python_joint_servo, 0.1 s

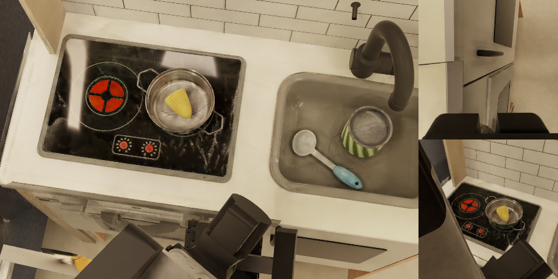R joints -31 102 19 17 -3 59, 234 -87 -47, 38 -18 -91, -92 -5 -38, 0. Camera 98 -115 876, 29 4 -96, 14 -99 0
arm.servo_j([-0.539, 1.776, 0.337, 0.302, -0.046, 1.023])
arm.gripper.move(0.000)

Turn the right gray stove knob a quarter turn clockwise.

arm.servo_j([-0.556, 1.748, 0.358, 0.246, -0.058, 1.001])
